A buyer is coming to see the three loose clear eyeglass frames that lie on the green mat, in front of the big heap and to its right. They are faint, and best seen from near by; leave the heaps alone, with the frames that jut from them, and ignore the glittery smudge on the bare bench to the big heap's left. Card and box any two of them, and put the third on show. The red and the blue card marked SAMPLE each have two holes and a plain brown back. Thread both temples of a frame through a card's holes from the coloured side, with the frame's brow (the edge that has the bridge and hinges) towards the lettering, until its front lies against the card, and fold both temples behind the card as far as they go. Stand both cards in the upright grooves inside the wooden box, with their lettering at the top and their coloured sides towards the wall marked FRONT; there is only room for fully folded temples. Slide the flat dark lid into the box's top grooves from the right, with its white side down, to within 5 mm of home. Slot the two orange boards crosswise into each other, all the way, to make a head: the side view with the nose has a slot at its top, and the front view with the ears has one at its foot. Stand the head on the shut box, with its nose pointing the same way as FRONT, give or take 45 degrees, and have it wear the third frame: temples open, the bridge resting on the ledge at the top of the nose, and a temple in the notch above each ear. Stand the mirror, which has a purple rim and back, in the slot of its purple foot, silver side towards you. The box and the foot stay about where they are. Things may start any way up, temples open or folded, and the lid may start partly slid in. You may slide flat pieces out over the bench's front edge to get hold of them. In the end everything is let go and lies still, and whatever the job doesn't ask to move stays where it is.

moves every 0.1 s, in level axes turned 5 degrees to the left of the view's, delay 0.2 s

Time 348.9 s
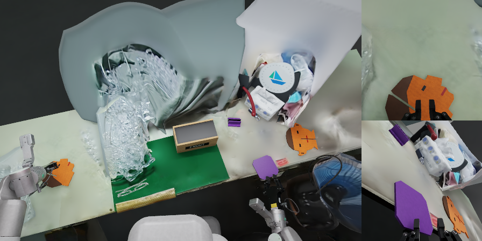C554 R614642296514514598562422502027e611576175 L380629326488586549597500524012e384569216

hold
R500491500501499499500
R500483499501498498500
R500488495501495493500
R500498491502493489500
R501506489503491487500
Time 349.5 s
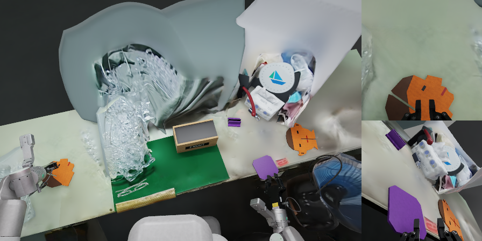C554 R614637295510510599557418502027e612574176 L380629326488586549597500524012e384569216

R501509489503490486500
R502510491503490485500
R502510492503490485500
R502511494503490485500
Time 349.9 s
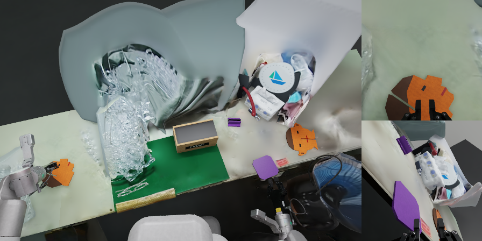C554 R614639291497504600538408505027e614574178 L380629326488586549597500524012e384569216

R503512496504490485500
R503512500504490486500
R503511504503491487500
R503508505502494490500
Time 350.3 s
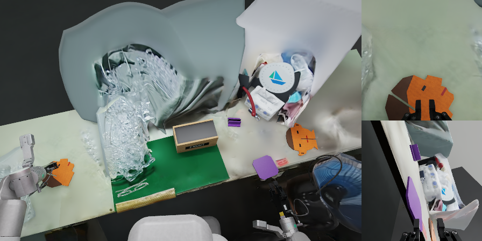C554 R614644289485501599520402504027e616576182 L380629326488586549597500524012e384569216

R503506504502495493500
R501506503502495493500
R502507504502495493500
R502507505502496493500
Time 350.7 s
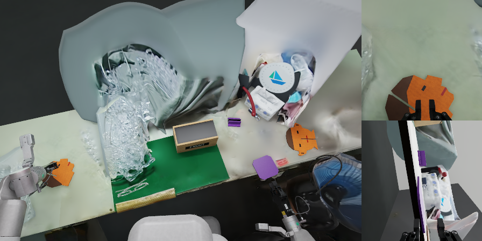C554 R615647290476500597507400502027e617579187 L380629326488586549597500524012e384569216

R502505504502497494500
R501502503501498497500
hold
Re497502497
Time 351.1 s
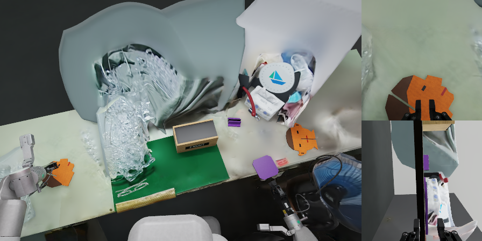C554 R616649291472500596500400500027e617581190 L380629326488586549597500524012e384569216

Re497502497
hold
hold
hold
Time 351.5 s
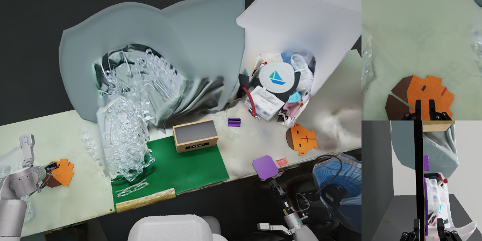C554 R616648291472499596500400500027e617581190 L380629326488586549597500524012e384569216

hold
hold
hold
hold
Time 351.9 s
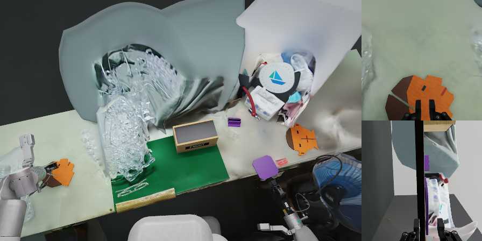C554 R616649291471500596500400500027e617582190 L380629326488586549597500524012e384569216

R497500506
R496500512
R495498515
R497498510
R497498508
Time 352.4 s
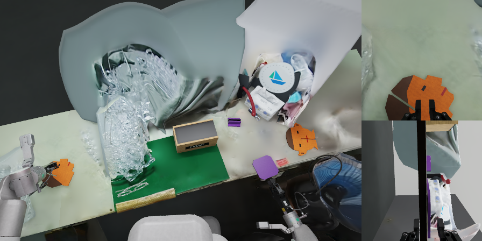C554 R615649294471501596500400501027e616582191 L380629326488586549597500524012e384569216

R497499508
R497499509
R497499509
R497499509
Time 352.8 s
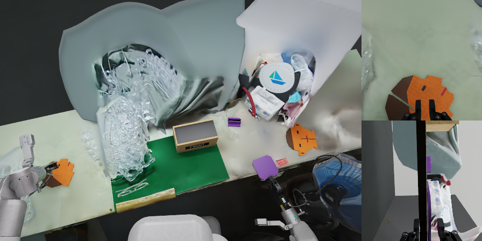C554 R614649297471500596500400500026e616583192 L380629326488586549597500524012e384569216

R498499508
R499498505500500500474
R499499503500500500474
R500498502501500500485e497503498
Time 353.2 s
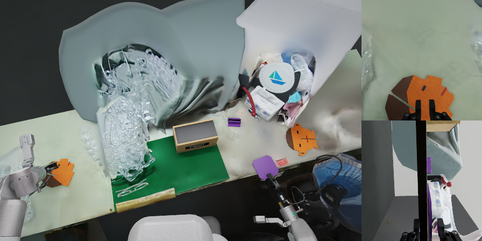C554 R613649299471500596500400500010e615585193 L380629326488586549597500524012e384569216

hold
hold
hold
hold
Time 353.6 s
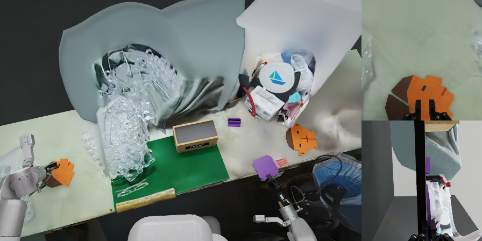C554 R613649300471500596500400500004e615585192 L380629326488586549597500524012e384569216

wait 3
R500488499
R499476497
R488467505495501500497
R477466512489502499497
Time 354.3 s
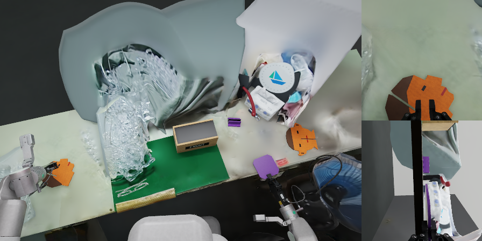C554 R613643301473502596500400502004e617579189 L380629326488586549597500524012e384569216

R466461519486502499497
R462464523484502500497
R461465526484502500497
R464465527484502499497
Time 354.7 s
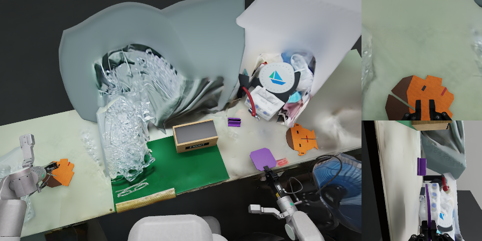C554 R602631310479524595499403524004e623568185 L380629326488586549597500524012e384569216

R467466529484502499497
R469468531484503499497
R473469533486502499497
R475470533488501499497e520493555
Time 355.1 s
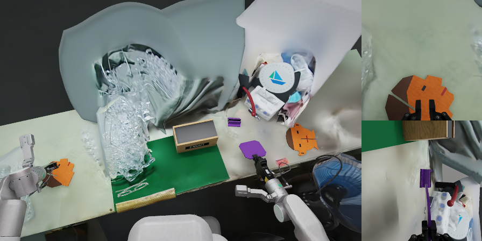C554 R593623319486547587500412548004e628564192 L380629326488586549597500524012e384569216

R484476525493501499497e513494542
R486475528492501498497
R486480531486503499497
R490475529494501499497
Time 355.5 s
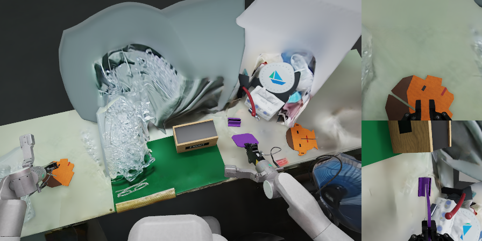C554 R585618327489567574502426567004e632565211 L380629326488586549597500524012e384569216

R491474534493502499497
R490481535487504499497
R489477542487504500497
R489477544488504500497
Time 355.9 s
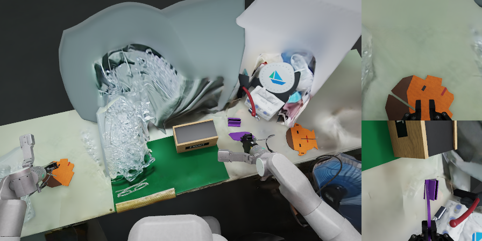C554 R583616335494579561503439579004e629569229 L380629326488586549597500524012e384569216

R494483541487504499497
R495488539486504500497e480471563
R499492539485504500497e484450559
R508491540485505497497
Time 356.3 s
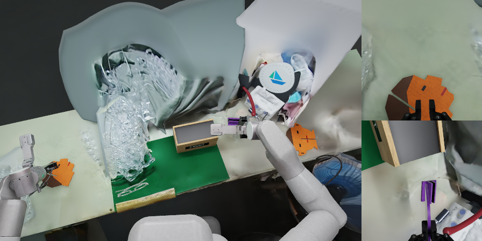C554 R580613348496591540507460591004e620568253 L380629326488586549597500524012e384569216

R507488529493503497497
R505492523495502498497
R505504517492502499497e479476525
R508505518492503498497
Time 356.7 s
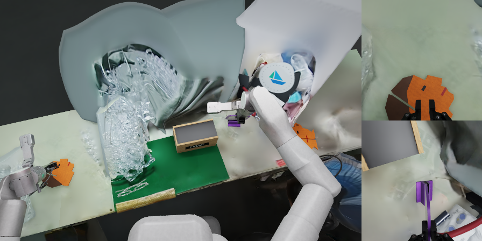C554 R582613359500597524511476596004e613554270 L380629326488586549597500524012e384569216

R505499515496502499497
R500503509498501500497
R499507504498500500497
R499509502e493490506
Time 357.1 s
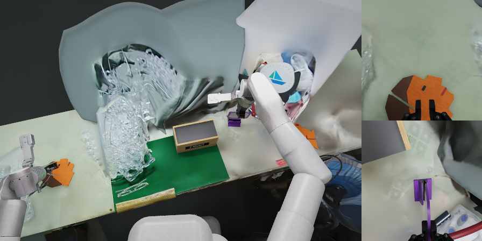C554 R585615364502599516514484598004e606548277 L380629326488586549597500524012e384569216

R499509502498499500497e494489506
R504505504
R500505504499500500497
R499507502
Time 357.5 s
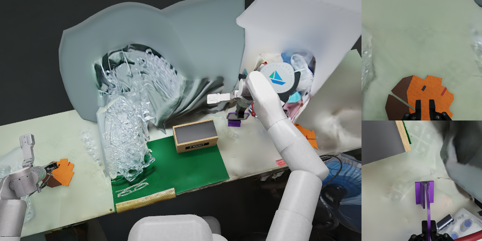C554 R585618365502599513514486598004e603546279 L380629326488586549597500524012e384569216

R499506501e495493504
R499504500e497493502
R502498502
R500498502
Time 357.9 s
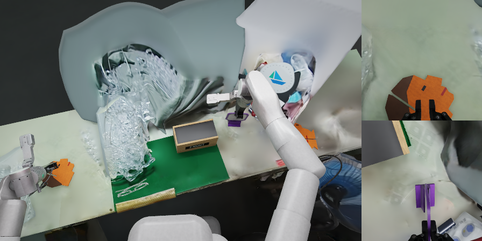C554 R585621365501599512514488598004e602545280 L380629326488586549597500524012e384569216

hold
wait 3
R499504502498500500497
R500509504497500501497
R499511502497500501497
